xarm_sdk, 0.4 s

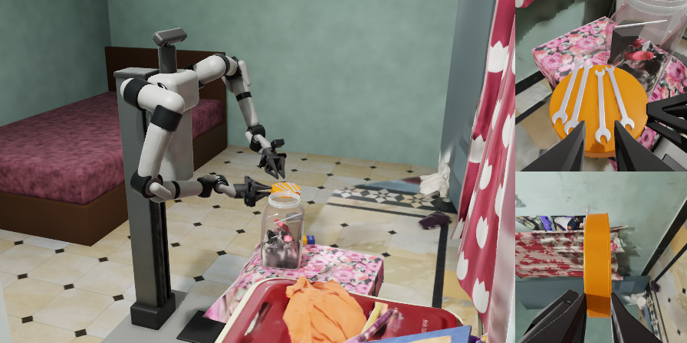R 308 142 184, 84 53 -6, -5 -4 -100, 19. L 329 211 221, 59 -66 -46, -73 -69 4, 24. Camera 929 -1646 950, -33 88 -34, 94 35 0
right.set_servo_cartesian([307.8, 142.0, 183.6, -93.3, -0.3, -57.7])
right.set_gripper_position(182)
left.set_servo_cartesian([328.8, 211.3, 220.7, 174.9, -62.3, -42.1])
left.set_gripper_position(224)

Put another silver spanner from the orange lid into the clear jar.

right.set_servo_cartesian([307.7, 142.0, 183.3, -93.3, -0.3, -57.7])
right.set_gripper_position(54)
left.set_servo_cartesian([334.1, 205.8, 206.3, 175.0, -62.5, -39.2])
left.set_gripper_position(241)
